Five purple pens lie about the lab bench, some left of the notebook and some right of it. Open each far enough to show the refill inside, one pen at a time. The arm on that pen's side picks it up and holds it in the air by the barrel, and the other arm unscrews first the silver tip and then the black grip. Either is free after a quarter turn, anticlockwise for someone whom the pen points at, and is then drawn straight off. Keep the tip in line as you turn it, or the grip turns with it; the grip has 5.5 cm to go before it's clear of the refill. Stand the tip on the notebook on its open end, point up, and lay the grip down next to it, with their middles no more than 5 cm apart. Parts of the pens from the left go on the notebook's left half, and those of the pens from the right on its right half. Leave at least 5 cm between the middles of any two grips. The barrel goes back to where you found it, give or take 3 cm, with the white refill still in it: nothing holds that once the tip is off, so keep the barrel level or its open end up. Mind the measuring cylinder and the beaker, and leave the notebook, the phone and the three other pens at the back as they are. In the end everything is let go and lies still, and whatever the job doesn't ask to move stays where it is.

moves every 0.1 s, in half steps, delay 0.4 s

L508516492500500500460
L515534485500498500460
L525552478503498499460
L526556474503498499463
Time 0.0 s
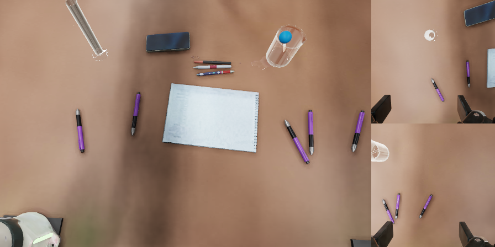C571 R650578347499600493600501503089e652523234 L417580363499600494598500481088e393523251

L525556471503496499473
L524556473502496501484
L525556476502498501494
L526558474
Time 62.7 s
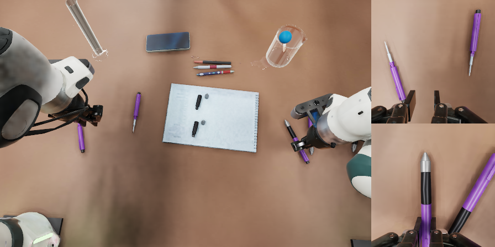C571 R591687296500600500594500534014e636528245 L435660307504600502600496499028e391520223

R503460497498478499490 L570488503503526497500
R501470498496472509490 L569488505503526497500
R500470500495470517490 L569486505503528497500
R497468501493470523490 L567486506503528497500
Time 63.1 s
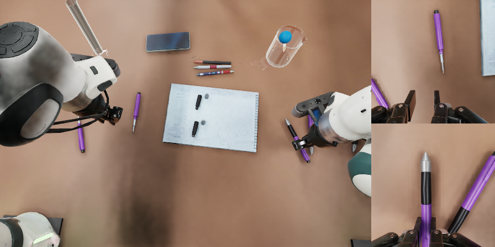C571 R591684296500600500594500535014e637527242 L449657307507600503597494478028e392520226

R491468501494470526490 L567488506503526499500
R485470505493470527490 L568488505503526499500
R484472508495470528490 L569488505504526500500
R480476511497472527490 L567488506505528498500
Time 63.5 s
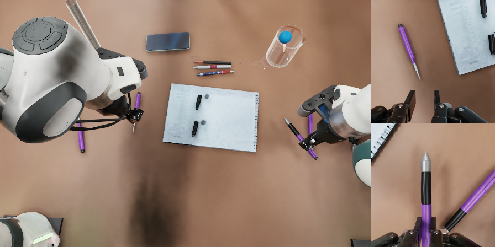C571 R591677296493600497584508554014e639524236 L463654308511599505591492459028e395520231

R477478512499472528490 L567488506505528498500
R475482513498472530490 L567488506505526498500
R473482517498472530490 L569488505505526498500
R476488520502474531490 L569488505505526498500
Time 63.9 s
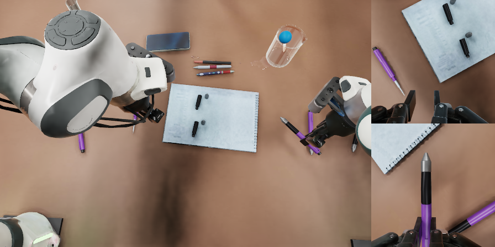C571 R588672298476596490567524570014e641523234 L477651309513599506580493441028e399521235

R475488518502474531490 L569488507505526498500
R473490517504474532490 L566488508506526500500
R473488519505474530490 L567488506506528500500
R473490519508476532490 L567488506506528500500
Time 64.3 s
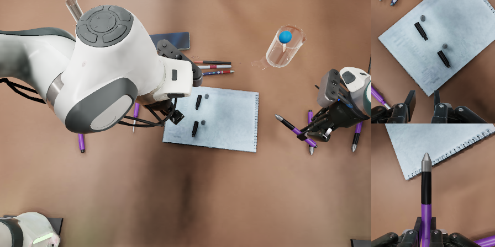C571 R584669300460590483545536582014e642524237 L491648310517598507567494426028e403522240

R473490517508478534490 L569488507505526498500
R474492520508480534490 L567488506507526499500
R474494521508478534490 L567488506507526499500
R472492521510480532490 L568490505508526501500
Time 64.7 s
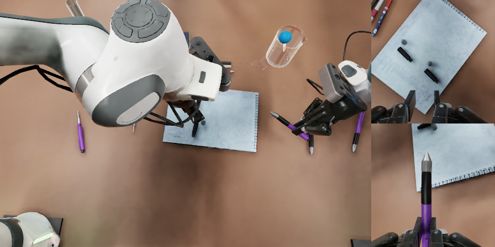C571 R579667304445580477520540590014e644527244 L505645311519598508550497413028e408524245

R472490521511482535490 L569490507506526500500
R474490520513482536490 L569488507508526501500
R473490519513482536490 L568488509509526499500
R474492521514484534490 L567488506509526499500
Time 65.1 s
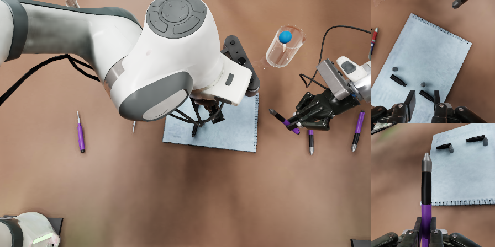C571 R574666307432567471496536593014e647531253 L519642311523597509532502405028e413527250

R473490519514486534490 L567490506508526501500
R475490518513490531490 L562490509508524501500
R480492516512492529490 L553492507506518500500
R484492513510492522490 L541494506504514500500
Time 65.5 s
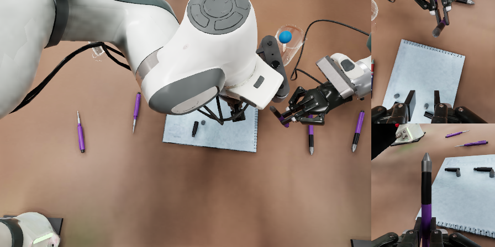C571 R569664311421552467476523594014e650537263 L534639312526596510512508401028e419531256

R490492509505496513490 L522498505504508502500
R491492507503498508490 L519498501502504501500
R491492505504498506490 L519500501502504501500
R490494509501498507490 L522500505
